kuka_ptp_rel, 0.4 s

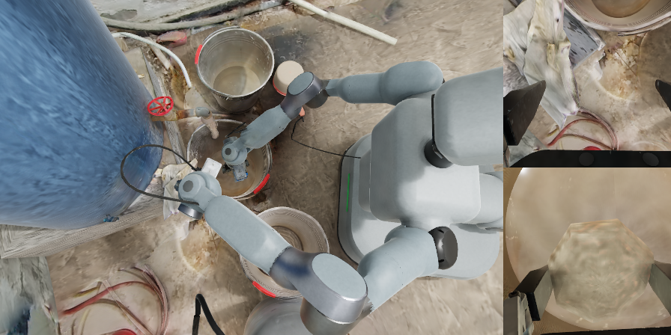R joints -13 79 -50 47 -26 -14 -62, 523 -78 69, 5 -2 -100, 91 42 3, 78. L joints 115 69 -68 -80 -52 14 53, 598 119 513, 20 -11 -97, -93 29 -23, 97. Camera 408 255 1516, 3 -24 -97, -99 -11 0

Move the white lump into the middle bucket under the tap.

R: PTP_REL {A1 -0.65, A2 1.69, A3 -0.04, A4 -3.93, A5 -0.03, A6 1.98, A7 2.16}
R: GRIP(101.1)
L: PTP_REL {A1 6.32, A2 6.86, A3 0.35, A4 17.81, A5 -3.24, A6 0.27, A7 11.38}
L: GRIP(98.3)
